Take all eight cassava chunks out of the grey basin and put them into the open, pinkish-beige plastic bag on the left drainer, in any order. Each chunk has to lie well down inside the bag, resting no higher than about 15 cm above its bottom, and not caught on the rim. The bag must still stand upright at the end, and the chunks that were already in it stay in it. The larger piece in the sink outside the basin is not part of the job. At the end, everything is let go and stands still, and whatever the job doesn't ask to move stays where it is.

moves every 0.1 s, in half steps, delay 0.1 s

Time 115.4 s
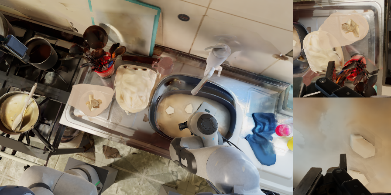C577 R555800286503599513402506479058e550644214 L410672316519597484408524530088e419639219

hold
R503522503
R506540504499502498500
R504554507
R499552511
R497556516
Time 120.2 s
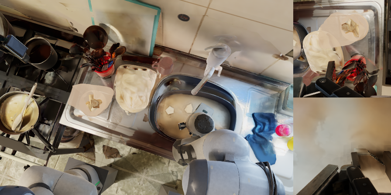C577 R556813287504599513402506480033e550652230 L410672316519597484408524530088e419639219

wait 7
R497480499
R496460495
R495426491
R497398484
R479376469499506503490
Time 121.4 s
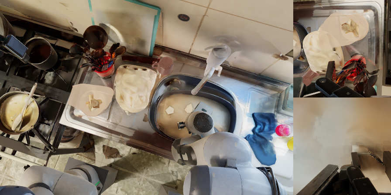C577 R554807288504599512402506480033e549648222 L410672316519597484408524530088e419639219

R460364456499510503490
R428370448496516506490
R402382446494522508490
R385394464494524508490
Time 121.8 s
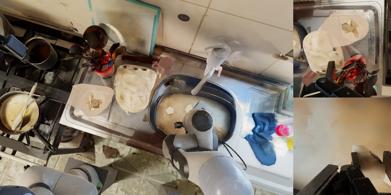C577 R545789282502600508401503489033e544641201 L410672316519597484408524530088e419639219

R376402486495528510490
R370408509494532513490
R366410527492532515490
R362408543492532515490
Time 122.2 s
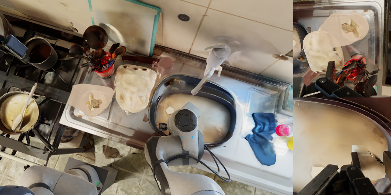C577 R527775279500600504400500504033e538639184 L410672316519597484408524530088e419639219

R361410552491532518490
R357410553491532518490
R355412553489532518490
R351414553489532518490
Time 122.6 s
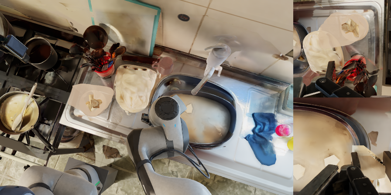C577 R509761284496600501402495521033e536639181 L410672316519597484408524530088e419639219

R347416554488532521490
R357438553487528519490
R368456553487524519490
R376472553487522519490
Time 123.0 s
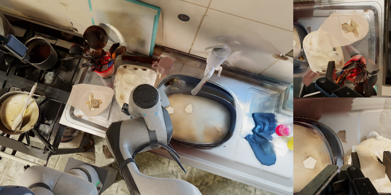C577 R491748288491600500407492535033e535639183 L410672316519597484408524530088e419639219

R402486547487516519490
R400494547487514517490
R396498549487516517490
R384498550489518516490
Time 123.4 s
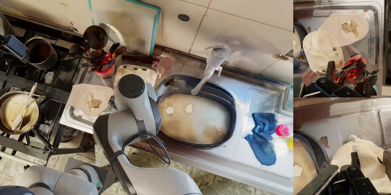C577 R480746292487599497411490544033e535639191 L410672316519597484408524530088e419639219

R399500545490514516490
R397504546490512514490
R397508551492510513490
R392508556493510511490
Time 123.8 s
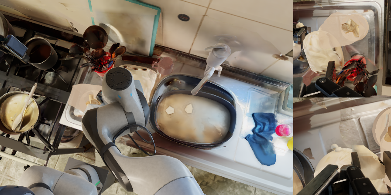C577 R467745294483598495415487551033e534641199 L410672316519597484408524530088e419639219

R405510552495508510490
R412512552495504510490
R422514551496502508490
R428512549498502507490
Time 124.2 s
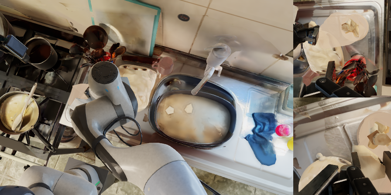C577 R457745297481598494416487553033e533642207 L410672316519597484408524530088e419639219

R433512545498502507490
R440510541498500507490
R447510538498500507490
R453510536498500507490
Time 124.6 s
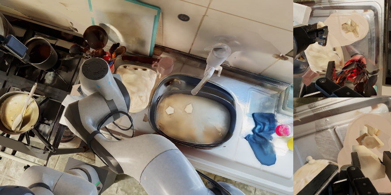C577 R451746300481598494417487554033e532644212 L410672316519597484408524530088e419639219

R457510535498500507490
R456510533498500507490
R456510533
R460510532
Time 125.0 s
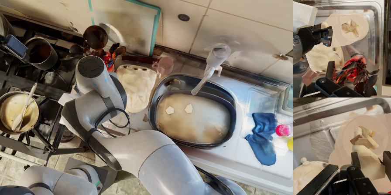C577 R448746301480598494417487554033e531645215 L410672316519597484408524530088e419639219

R468510529
R473510528
R476510525
R476510525
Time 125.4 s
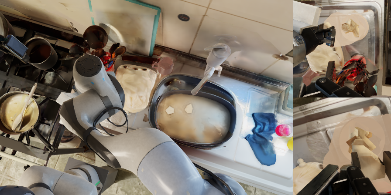C577 R447746302480598494417486554033e531646216 L410672316519597484408524530088e419639219

R476508525
R480510521
R484510516
R490508509
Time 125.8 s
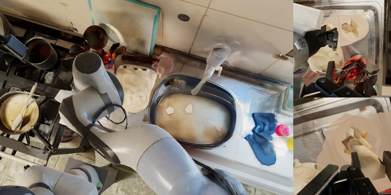C577 R445747304478597493417485554033e530647219 L410672316519597484408524530088e419639219

R495504504
hold
R501496497
R501494497
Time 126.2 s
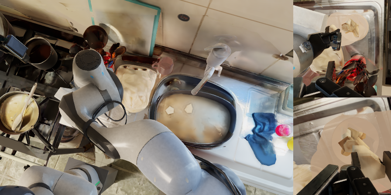C577 R443748305478597492417485554033e530648221 L410672316519597484408524530088e419639219

R503496497
R506496498
R506496498
R508498498
R508498498
R507498496
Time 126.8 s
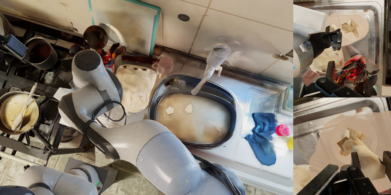C577 R443747305478597493417485554033e530648221 L410672316519597484408524530088e419639219

R507500496
R507502496
R507504496
R505504496
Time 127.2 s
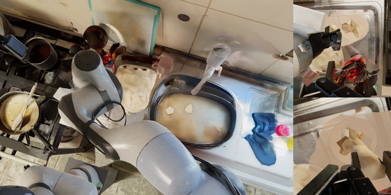C577 R443747305478597493417485554033e530648220 L410672316519597484408524530088e419639219

R506502498
hold
hold
hold
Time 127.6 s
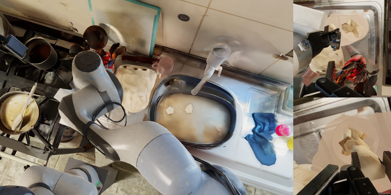C577 R444747305478597493417485554033e530648220 L410672316519597484408524530088e419639219

hold
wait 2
R491530497503500503490
R484558495504502507490
R480566492505500509490
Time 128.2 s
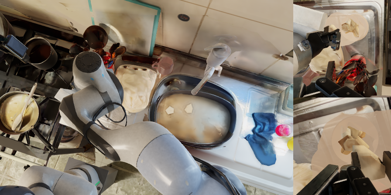C577 R444750305477597495418483554033e530648220 L410672316519597484408524530088e419639219

R475580487502500506490
R465588490
R460594494
R465574501
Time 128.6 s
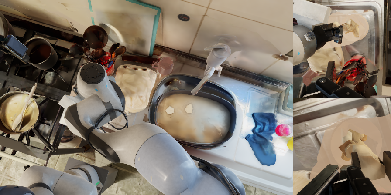C577 R442760303475597497418481554033e529649222 L410672316519597484408524530088e419639219

R468572504
R471564507
R473560507
R472556505
